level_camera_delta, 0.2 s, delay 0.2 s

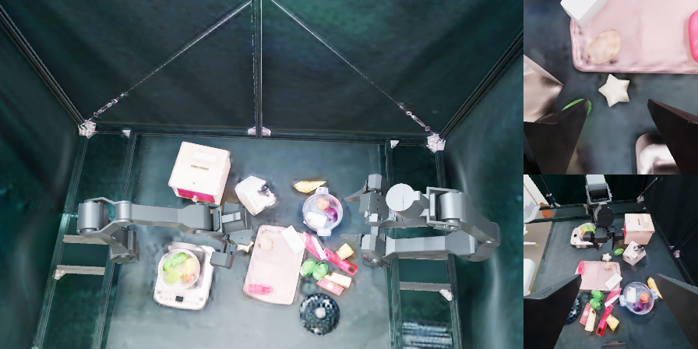R 197 1004 292, -76 64 14, 19 1 98, 86. L -81 1285 304, 34 94 0, -21 7 -98, 70. Camera 1349, -1 93 37, 100 1 0

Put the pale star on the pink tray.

R500500500 L504513501499499500501
